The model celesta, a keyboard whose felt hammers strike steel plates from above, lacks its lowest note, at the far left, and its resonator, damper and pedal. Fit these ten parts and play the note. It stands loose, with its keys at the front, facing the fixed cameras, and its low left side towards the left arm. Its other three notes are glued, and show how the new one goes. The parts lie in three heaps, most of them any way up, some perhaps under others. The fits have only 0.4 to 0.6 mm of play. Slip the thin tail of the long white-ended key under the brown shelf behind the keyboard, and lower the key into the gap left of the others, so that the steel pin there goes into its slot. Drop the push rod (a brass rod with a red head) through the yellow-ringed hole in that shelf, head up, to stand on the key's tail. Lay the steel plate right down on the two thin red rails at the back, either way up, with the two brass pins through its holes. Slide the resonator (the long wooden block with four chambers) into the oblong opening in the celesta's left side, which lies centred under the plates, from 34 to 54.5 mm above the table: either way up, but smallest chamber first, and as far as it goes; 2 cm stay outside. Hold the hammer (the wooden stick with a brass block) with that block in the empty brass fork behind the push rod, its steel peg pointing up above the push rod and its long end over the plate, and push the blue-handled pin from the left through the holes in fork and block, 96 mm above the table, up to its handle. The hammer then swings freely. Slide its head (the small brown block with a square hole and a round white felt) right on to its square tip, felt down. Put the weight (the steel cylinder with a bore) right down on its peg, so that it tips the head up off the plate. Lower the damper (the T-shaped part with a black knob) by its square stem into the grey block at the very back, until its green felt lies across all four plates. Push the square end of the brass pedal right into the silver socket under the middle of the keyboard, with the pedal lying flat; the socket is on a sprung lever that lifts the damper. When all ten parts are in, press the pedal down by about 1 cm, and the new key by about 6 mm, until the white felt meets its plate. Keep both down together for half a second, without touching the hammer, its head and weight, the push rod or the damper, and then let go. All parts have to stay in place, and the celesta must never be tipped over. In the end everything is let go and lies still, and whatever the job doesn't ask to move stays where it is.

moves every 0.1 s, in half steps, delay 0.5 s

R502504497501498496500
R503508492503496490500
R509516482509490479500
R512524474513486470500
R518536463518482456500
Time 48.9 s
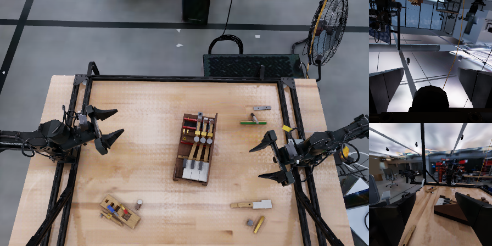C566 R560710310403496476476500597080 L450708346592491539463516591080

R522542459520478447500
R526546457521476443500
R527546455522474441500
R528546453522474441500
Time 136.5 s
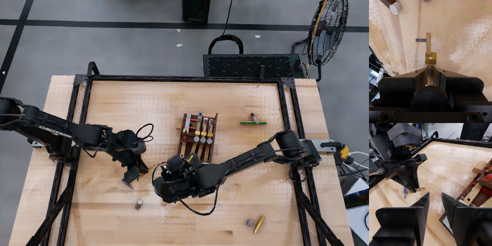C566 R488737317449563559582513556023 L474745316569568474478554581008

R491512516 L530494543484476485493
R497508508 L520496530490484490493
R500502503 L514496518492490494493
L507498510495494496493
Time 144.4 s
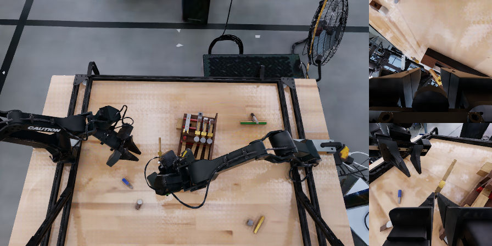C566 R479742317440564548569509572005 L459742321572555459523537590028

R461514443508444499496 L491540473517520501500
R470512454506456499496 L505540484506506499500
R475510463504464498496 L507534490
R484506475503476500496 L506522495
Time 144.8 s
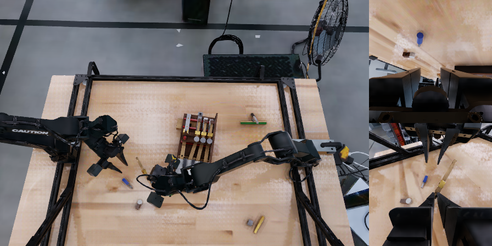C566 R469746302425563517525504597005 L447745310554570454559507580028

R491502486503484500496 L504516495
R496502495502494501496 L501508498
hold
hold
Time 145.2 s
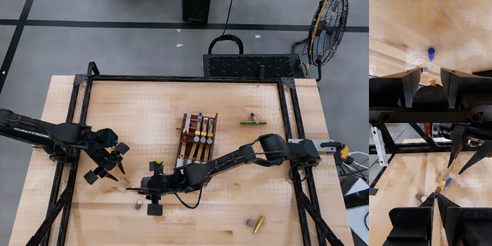C566 R463749292424564494493500600005 L446753307550574454567500574028

hold
hold
hold
hold
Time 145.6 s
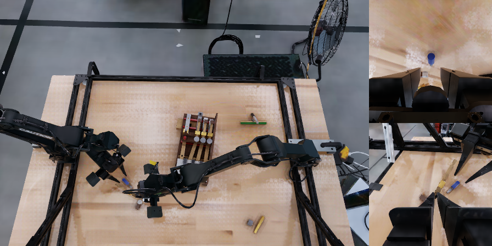C566 R461749290424564489486500599005 L447754306550574455567500575028

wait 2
L501504498
L504508498
L504518495499498502500
L505522496499494502500
L505522496
L505520496
L502516497
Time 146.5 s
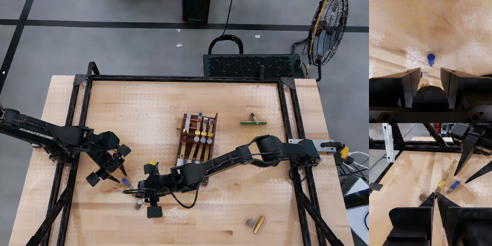C566 R461749290424564489486500599005 L447755306550574454567500574028

L502512497
L501508498
L501506498
hold
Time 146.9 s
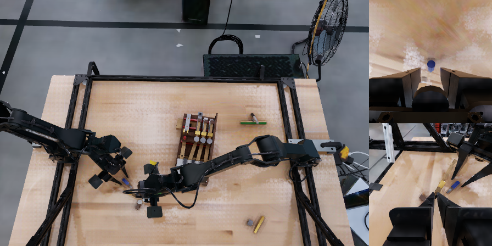C566 R461749290424564489486500599005 L448759305551574455565501576028

hold
hold
hold
hold
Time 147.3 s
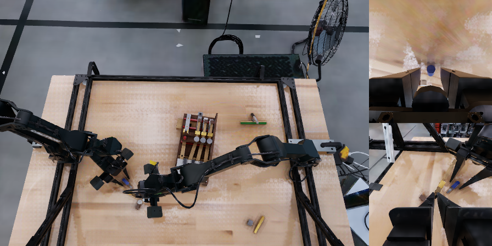C566 R461749290424564489486500599005 L448761304551574455565501576028

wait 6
L500500500500502500473
L502500501501500498473
L502498501501500498485
L500500500500500500490
L500500500500500500490
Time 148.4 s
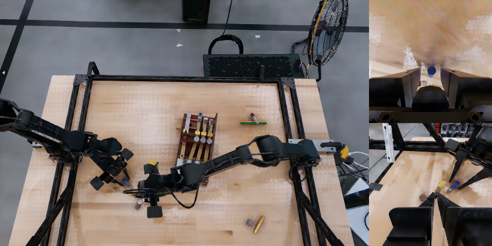C566 R461749290424564489486500599005 L448761304551574455565501576028

L500500500500500500490
hold
hold
hold
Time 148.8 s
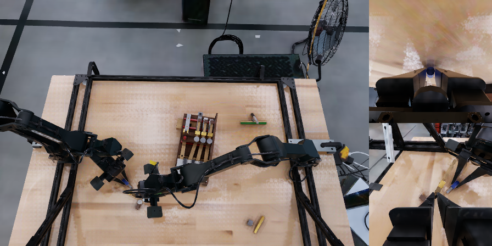C566 R461749290424564489486500599005 L448761305551574456565501576011

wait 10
R507494500 L500494500
R516488502 L500488500
R535476514498506496496 L502474501
R549464525496514495496 L503462502
R561460559489538482496 L522458524490492503490
R569458585482560474496 L539460545480484507490
R574456601479572469496 L561462569468476509490
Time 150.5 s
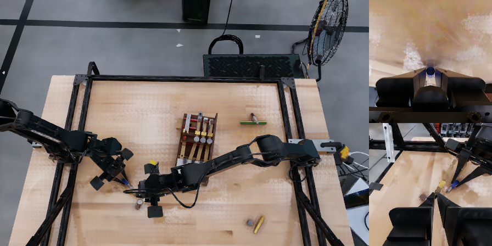C566 R463748290424564489486500599005 L448760304551574456565501576011

R574458601479574469496 L574466581462472511490
R575456600480572467496 L579468591459468511490
R573456599481570468496 L578470589458468513490
R571462595480568470496 L579470591459468511490
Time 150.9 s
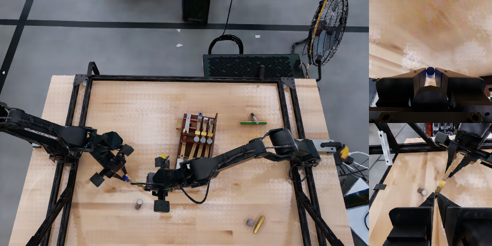C566 R474740301431572503510506599005 L452753309552572454560508580011

R571468592480566470496 L579470591460468513490
R564484584482560474496 L578470589460468513490
R557498576485554476496 L577470587460468513490
R541512552489538482496 L564478564468476509490
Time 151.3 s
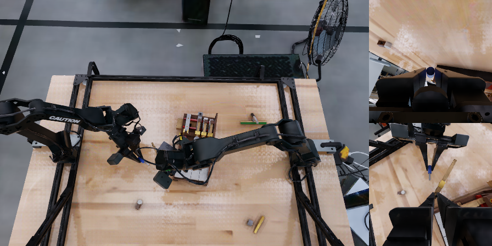C566 R488731321455586522559510580005 L467746326557562447540535585011

R526514532493524490496 L554482544478484506490
R509510512497510498496 L537494518489494504490
R502510504 L526496505
R500504500 L515500497
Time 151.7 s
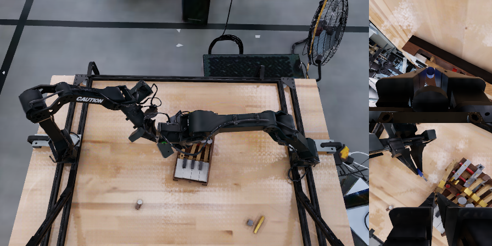C566 R501726338483595526588503547005 L483740344565552445517560578011

L508500499
hold
hold
hold
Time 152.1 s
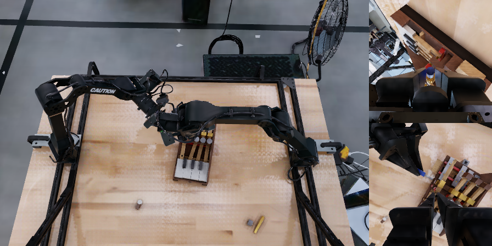C566 R504729342490596524593500538005 L491738349567549445510568572011

hold
hold
hold
hold
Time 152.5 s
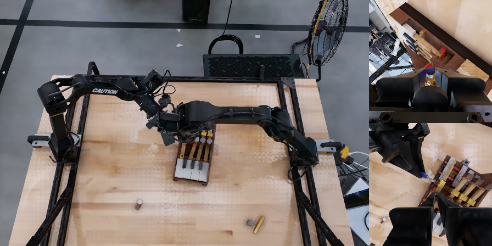C566 R504729342490596524593500538005 L492738349567549445510568572011

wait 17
R498504499
R500508497
R501506498
hold
hold
hold
hold
R500504500502500497496
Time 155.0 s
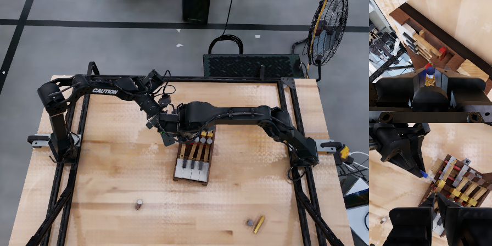C566 R504730342490596524593500538005 L492739349567549445510568572011

R500508500
R500508500
R500506500
R500506500
R500506500
R500504500
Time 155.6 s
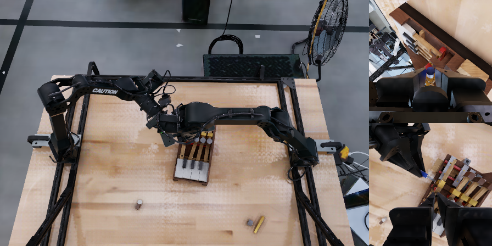C566 R504730342491596525593499538005 L492739349567549445510568572011

hold
hold
hold
hold
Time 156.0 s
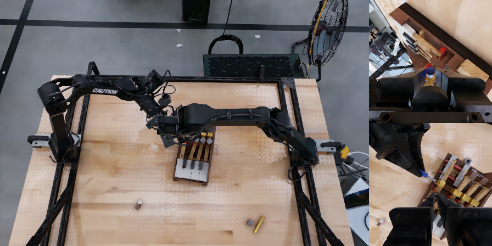C566 R504732342491596525593499538005 L492739349567549445510568572011

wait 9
R500504500
R500508500
R500510500
R500510500
R500510500
R502510501
R500504500
